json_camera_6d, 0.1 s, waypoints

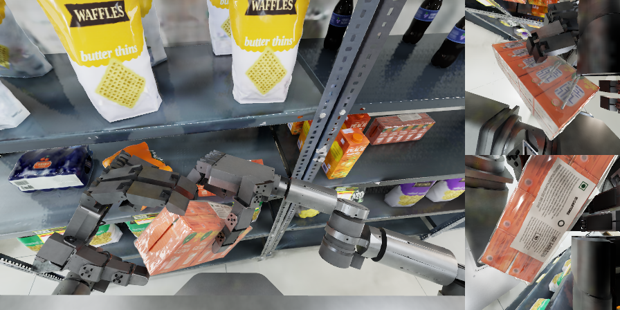R -56 145 460, -37 92 15, 54 34 -77, 38, tips -102 -19 159, -129 -96 138, -97 -106 139, -51 -80 44, -35 -101 42. L -131 146 378, 83 54 15, 52 -84 15, 130, tips -106 21 158, -177 162 138, -155 184 138, -47 83 41, -29 104 41. Base. Head 0 50. Camera 706, 1 -65 -76
{"right": {"position": [-0.056, 0.145, 0.460], "rotation": [0.756, 0.201, 0.622, 0.542, 0.339, -0.769], "gripper": 0.038, "thumb": [-0.102, -0.019, 0.159], "index": [-0.129, -0.096, 0.138], "middle": [-0.097, -0.106, 0.139], "ring": [-0.051, -0.080, 0.044], "little": [-0.035, -0.101, 0.042]}, "left": {"position": [-0.131, 0.146, 0.378], "rotation": [-0.205, 0.048, 0.978, 0.525, -0.838, 0.151], "gripper": 0.130, "thumb": [-0.106, 0.021, 0.158], "index": [-0.177, 0.162, 0.138], "middle": [-0.155, 0.184, 0.138], "ring": [-0.047, 0.083, 0.041], "little": [-0.029, 0.104, 0.041]}, "base": [0.000, 0.000, 0.000], "head": [-0.002, 0.873]}

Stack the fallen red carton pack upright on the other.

{"right": {"position": [-0.056, 0.145, 0.461], "rotation": [0.758, 0.198, 0.622, 0.541, 0.341, -0.769], "gripper": 0.020, "thumb": [-0.102, -0.019, 0.159], "index": [-0.129, -0.097, 0.139], "middle": [-0.098, -0.107, 0.140], "ring": [-0.051, -0.080, 0.043], "little": [-0.035, -0.101, 0.041]}, "left": {"position": [-0.136, 0.147, 0.381], "rotation": [-0.222, 0.047, 0.974, 0.519, -0.840, 0.159], "gripper": 0.130, "thumb": [-0.106, 0.022, 0.158], "index": [-0.177, 0.162, 0.138], "middle": [-0.155, 0.184, 0.138], "ring": [-0.047, 0.083, 0.040], "little": [-0.029, 0.104, 0.039]}, "base": [0.000, 0.000, -0.001], "head": [-0.005, 0.873]}
